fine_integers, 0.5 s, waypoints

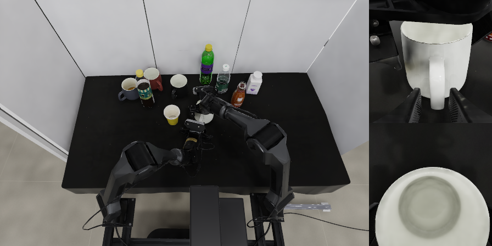R 414 -71 62, 41 2 -91, 10 -100 2, 99. L 347 -46 47, 87 -29 -41, -32 -95 -1, 29. Camera -116 20 944, 47 0 -88, -3 -100 -2
41442,-7132,6245,-30657,-1518,-6552,9920,34703,-4552,4651,24695,-4169,16042,2864

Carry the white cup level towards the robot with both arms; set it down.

41423,-7116,6723,-30659,-1519,-6549,7624,34699,-4513,5073,24688,-4170,16043,0
